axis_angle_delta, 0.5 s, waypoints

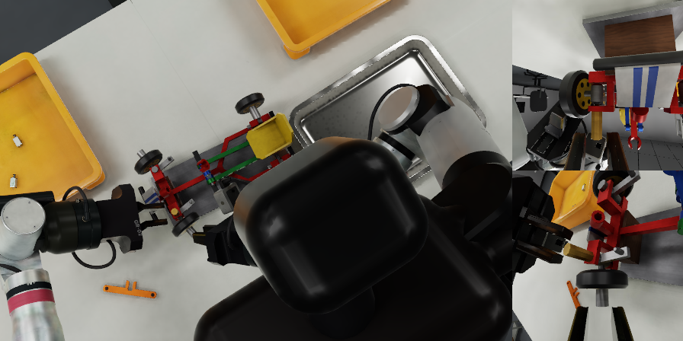R 220 93 104, 56 61 -56, 12 -73 -68, 21. L 292 145 137, -30 -82 -49, 94 -34 0, 19. Camera 89 63 1285, 15 -9 -98, -53 -85 0

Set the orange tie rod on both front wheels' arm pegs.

right position: -0.3 -0.4 0.2; rotation: -0.92 0.12 -0.37 0.2; gripper: 2.0
left position: 0.4 0.6 0.3; rotation: 0.47 -0.78 0.41 0.3; gripper: 1.8
